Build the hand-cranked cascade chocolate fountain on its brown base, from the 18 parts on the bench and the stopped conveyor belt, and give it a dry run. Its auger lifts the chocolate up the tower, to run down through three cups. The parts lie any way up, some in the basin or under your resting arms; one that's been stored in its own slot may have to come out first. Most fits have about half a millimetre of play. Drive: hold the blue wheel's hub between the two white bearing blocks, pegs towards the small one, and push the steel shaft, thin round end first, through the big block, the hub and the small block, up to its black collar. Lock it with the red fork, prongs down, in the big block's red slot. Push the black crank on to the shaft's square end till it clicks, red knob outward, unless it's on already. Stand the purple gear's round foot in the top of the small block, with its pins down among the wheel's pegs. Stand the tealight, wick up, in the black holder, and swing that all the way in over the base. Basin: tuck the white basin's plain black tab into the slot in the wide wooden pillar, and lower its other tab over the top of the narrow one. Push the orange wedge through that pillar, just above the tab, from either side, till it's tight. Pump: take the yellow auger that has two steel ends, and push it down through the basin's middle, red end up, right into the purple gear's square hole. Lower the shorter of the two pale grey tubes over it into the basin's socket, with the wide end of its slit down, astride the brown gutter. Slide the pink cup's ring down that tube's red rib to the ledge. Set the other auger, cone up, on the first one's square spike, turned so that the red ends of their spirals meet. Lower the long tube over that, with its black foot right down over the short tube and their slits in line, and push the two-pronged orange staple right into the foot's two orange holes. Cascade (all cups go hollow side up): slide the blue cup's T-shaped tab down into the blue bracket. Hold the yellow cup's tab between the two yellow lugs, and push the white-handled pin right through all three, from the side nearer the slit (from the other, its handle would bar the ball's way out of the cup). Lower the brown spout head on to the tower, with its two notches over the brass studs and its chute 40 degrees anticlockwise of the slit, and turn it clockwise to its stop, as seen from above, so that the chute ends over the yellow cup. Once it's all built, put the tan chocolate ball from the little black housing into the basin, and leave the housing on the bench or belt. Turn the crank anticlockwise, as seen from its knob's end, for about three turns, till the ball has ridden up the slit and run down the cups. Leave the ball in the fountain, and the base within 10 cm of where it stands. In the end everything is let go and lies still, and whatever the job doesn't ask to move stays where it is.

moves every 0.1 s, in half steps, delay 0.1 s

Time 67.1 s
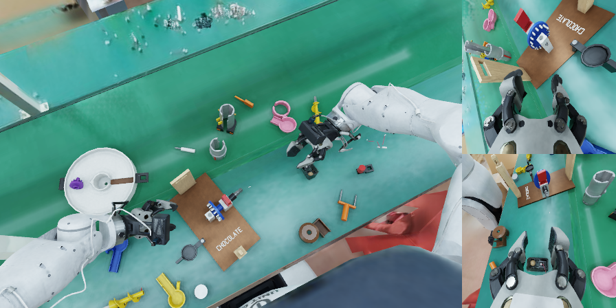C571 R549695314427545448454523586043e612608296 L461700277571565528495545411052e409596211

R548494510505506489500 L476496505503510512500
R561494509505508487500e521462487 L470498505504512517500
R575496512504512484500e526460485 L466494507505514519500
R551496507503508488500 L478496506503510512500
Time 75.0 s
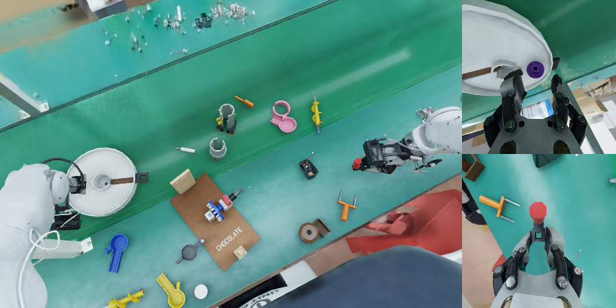C571 R607711315448584487495512599025e630589282 L381706301474594524404475492052e426595232

R450492496484514506490
R439490491478520506490e464496528
R450492496485514505490e461492529
R454494491481512503490
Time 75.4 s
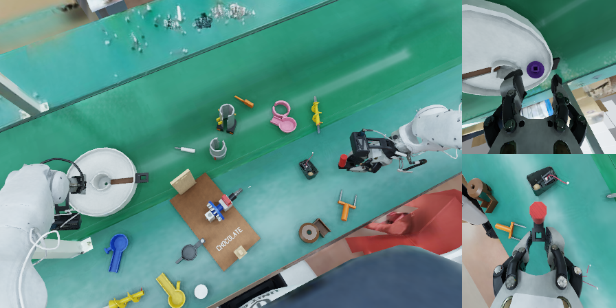C571 R595708315442580484508525597025e625589286 L381706301474594524404475492052e426595232

R439492489475520507490
R450494496484514506490
R451494492483514504490
R437492490476520505490e452498527
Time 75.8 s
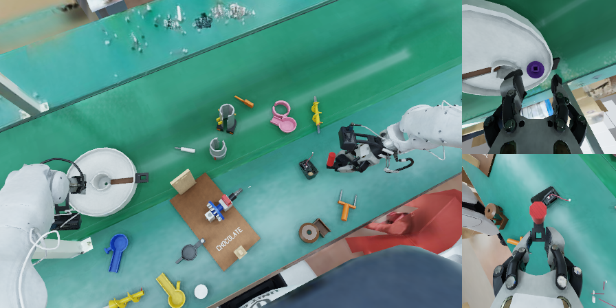C571 R586707313437575481518537591025e620589289 L381706301474594524404475492052e426595232

R451494492484512506490e458498523
R455498489483514504490
R439494489476522505490
R455496489483512504490
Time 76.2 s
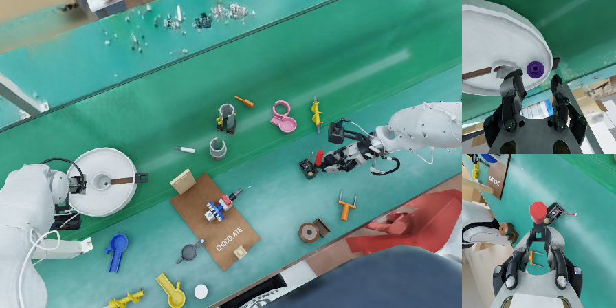C571 R574706312431570481528551582025e612588294 L381706301474594524404475492052e426595232

R456498490481512503490
R441496490473522506490
R429498487472524505490e512516498
R429494487473526508490
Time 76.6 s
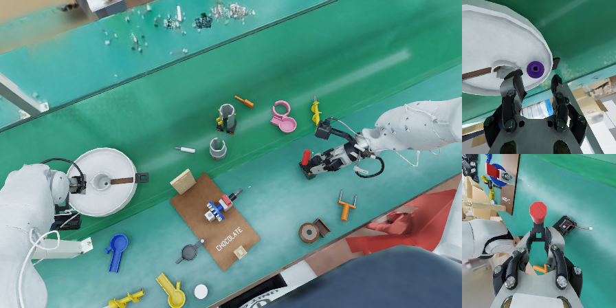C571 R562705310426564480538566565025e607590296 L381706301474594524404475492052e426595232

R429494489472526510490
R433500484471524507490e493520506
R435500485471524507490
R436500486471524507490
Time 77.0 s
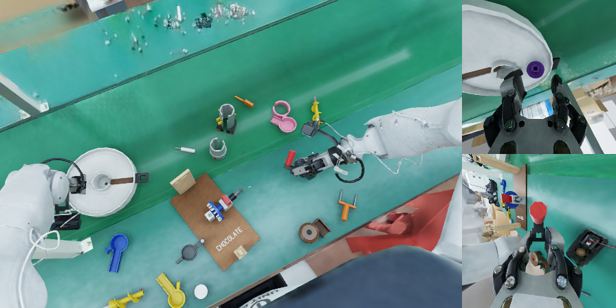C571 R550704309419556483544578545025e607593297 L381706301474594524404475492052e426595232

R439504485472522505490e506526501
R441506481472522505490e528532495
R440502488470526509490
R443506487469526506490
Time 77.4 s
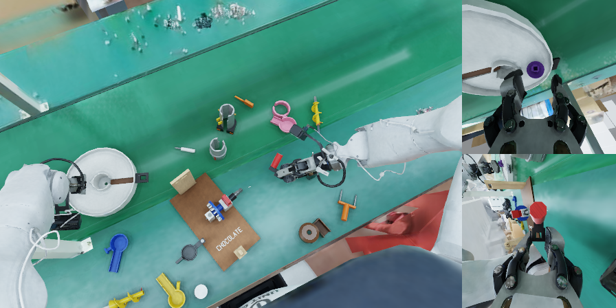C571 R538705306414550486547586519025e607598297 L381706301474594524404475492052e426595232

R446510484470524505490e525540493
R445508481469522506490e531544489
R446504490470526509490
R447508486472524505490
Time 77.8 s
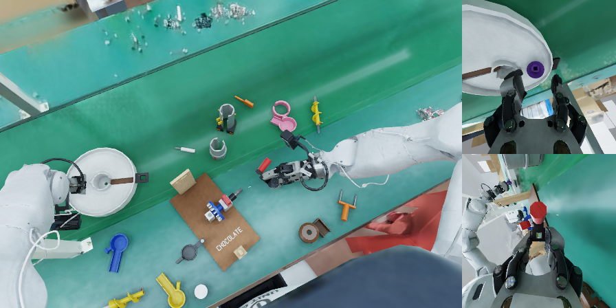C571 R527707304411544492545589491025e610605297 L381706301474594524404475492052e426595232

R467506486481514503490
R471506487486510503490e509526495
R470508494484514502490e509530495
R470506494483516504490
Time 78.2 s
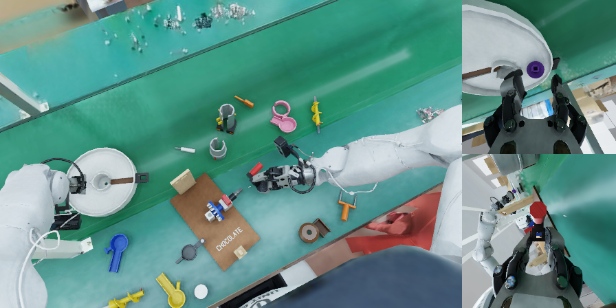C571 R519708301409542496541587473025e609610297 L381706301474594524404475492052e426595232

R479506493488510503490
R485510494493504501490
R488514497
R492514499498502499490
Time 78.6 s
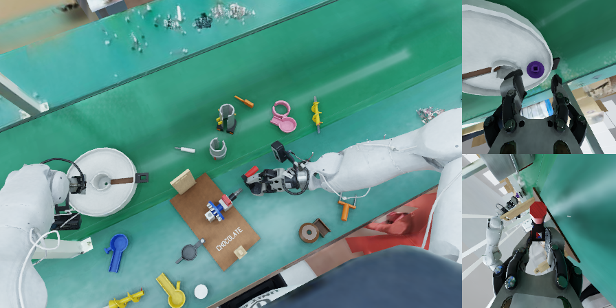C571 R515710300408540499538585464025e608614297 L381706301474594524404475492052e426595232

R492512499
R492512499497502501490
R490512498e500520496
R494510499499502502490e504518495
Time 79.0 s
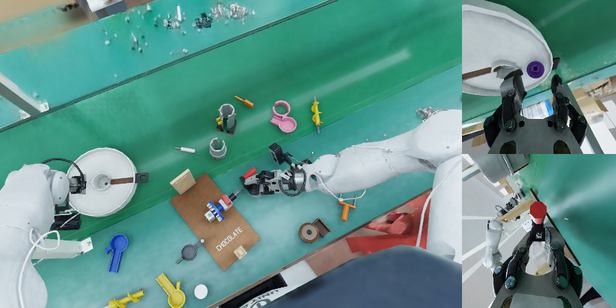C571 R514713299408540499537584462025e607616297 L381706301474594524404475492052e426595232

R497504501
R501502503
hold
hold
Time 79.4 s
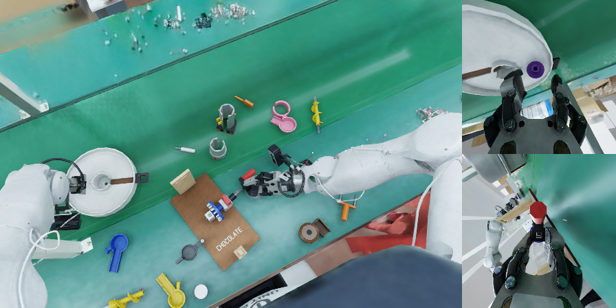C571 R514713299408540500537585461025e607618296 L381706301474594524404475492052e426595232

hold
R494500499
R491500496
R489500491
R488500488
R489500489
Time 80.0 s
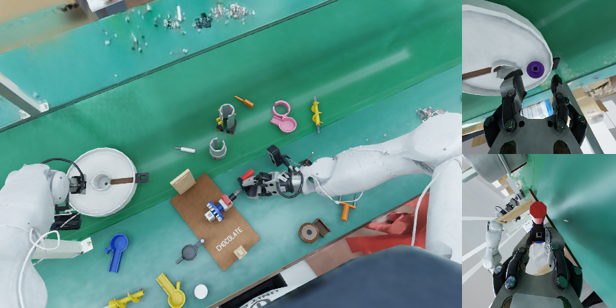C571 R512713298408540500536585461025e607618297 L381706301474594524404475492052e426595232

R488498488
R487498490
R489498491
R489500491e503508497
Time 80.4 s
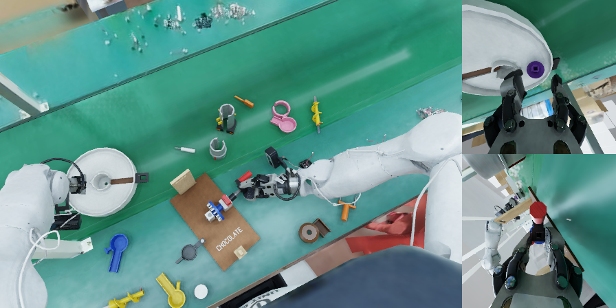C571 R510713297408540500536585461025e606618297 L381706301474594524404475492052e426595232

R488500488e503508497
R489498491
R489498489
R487498486
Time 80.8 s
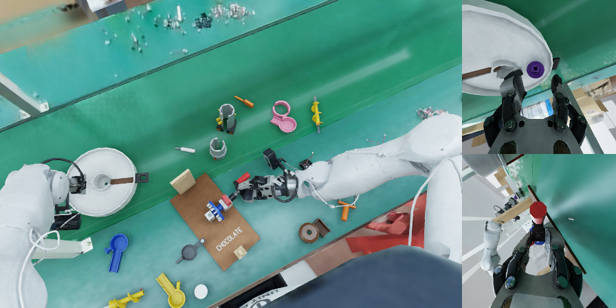C571 R509714296408540501536585461025e606619297 L381706301474594524404475492052e426595232

R485498485
R487498484
R493498486
R494498489
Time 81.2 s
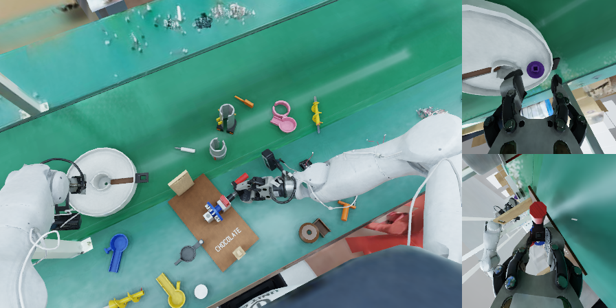C571 R508714296408540502536585461025e605620297 L381706301474594524404475492052e426595232

R494498489
R494498489
R494498489
R494498489
R494498489
R494498489499498502508
R494498489
R494498489
R494498489
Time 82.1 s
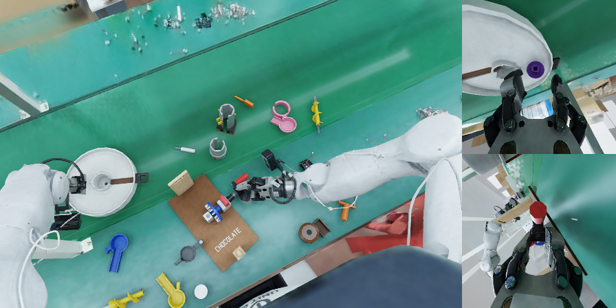C571 R508714295408539502536585461026e605620297 L381706301474594524404475492052e426595232

R494498489
R490498487
R487498486
R485500485
R485500485
R488500486
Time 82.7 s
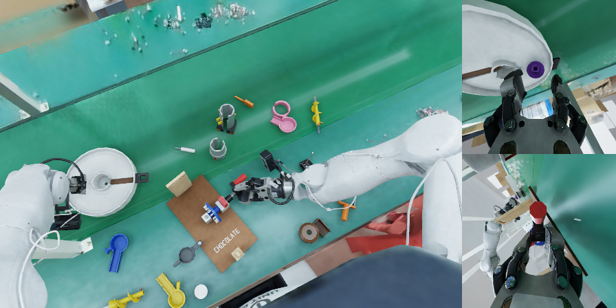C571 R506714295408539502536585461026e604620297 L381706301474594524403475492052e426595232

R494500489
R496500490
R496500490
R496500490
R496500490
R496500490
R496500490
R501498494500496500490
R504498500
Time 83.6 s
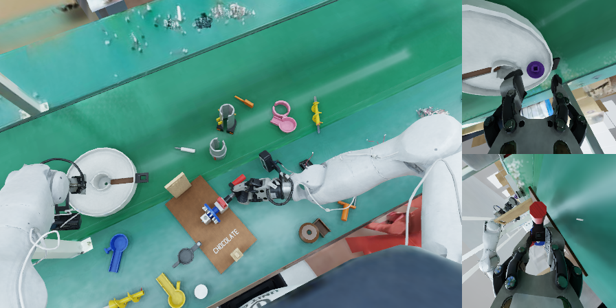C571 R505714294408539502535585461026e604620297 L381706301474594524403475492052e426595232

R506498502502494501490
R501500498
R492500492502496501490
R491500490
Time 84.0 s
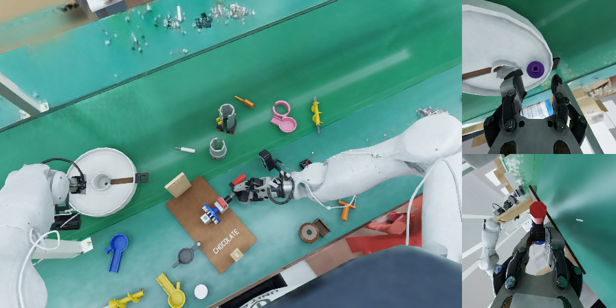C571 R506713294408539500536586463025e604620297 L381706301474594524403475492052e426595232

R488498488
R487498486
R485498483e499510497
R489498485e503510497
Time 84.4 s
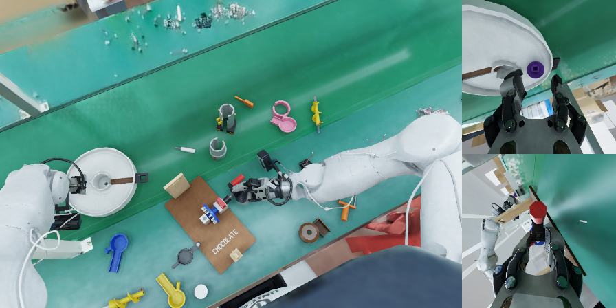C571 R504713294408539500536586464025e603620297 L381706301474594524403475492052e426595232

R495498487
R496498490
R496498490
R496498490
R496498490
R496498490
R496498490
R496498490
R498498490
R498498490
R496498490
R496498490
R498500490
R497500492
R497500492
R499498493
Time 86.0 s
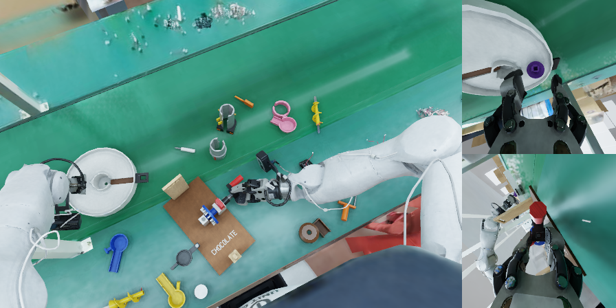C571 R504713294408539500536586464025e603621297 L381706301474594524403475492052e426595232

R499498493
R499500493
R497500492
R496500494
R496500494
R496500494
R496500494
R496500494
R498500495
R498500495
R498500495
R500500496
R500500496
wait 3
R500500500
hold
hold
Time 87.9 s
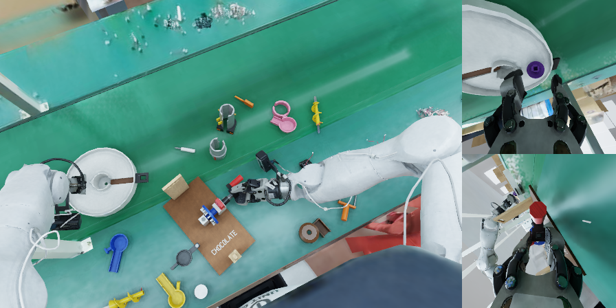C571 R504713293408539499536586464025e603622297 L381706301474594524403475492052e426595232

hold
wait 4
R500500500500500500508
hold
hold
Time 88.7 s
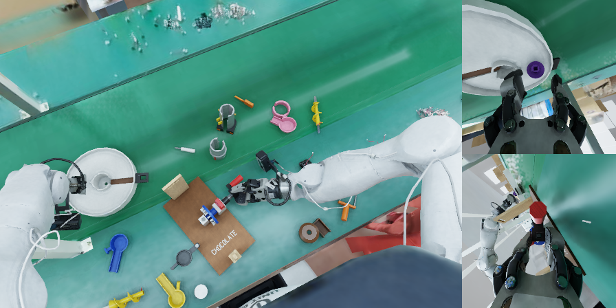C571 R504713293408539499536586464025e603622297 L381706301474594524403475492052e426595232

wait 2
R497500497
R493500495
R491500492
R489500489
R490500487
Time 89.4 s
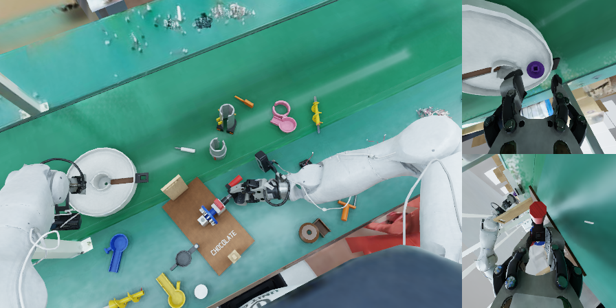C571 R503714293408539499536586464026e603622297 L381706301474594524403475492052e426595232

R490500487
R494498489
R498498490
R499500493
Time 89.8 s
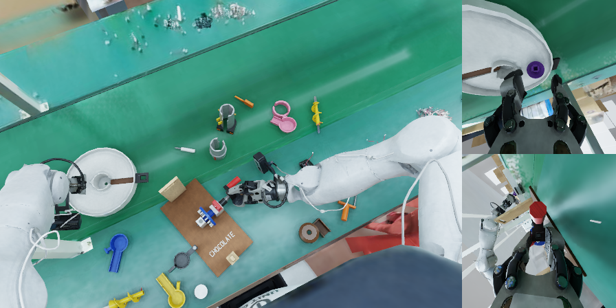C571 R502714292408539500536586464026e602622297 L381706301474594524403475492052e426595232

R498500495
R498500495
R498500495
R500500496
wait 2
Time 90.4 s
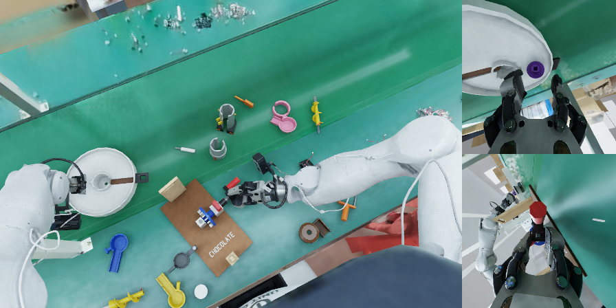C571 R501713292408538499536586464026e602622297 L381706301474594524403475492052e426594232

hold
L523500492499498497492
L546500483498496495492
L565498480498496490482
L570496478498494490485
L570496478498494490491
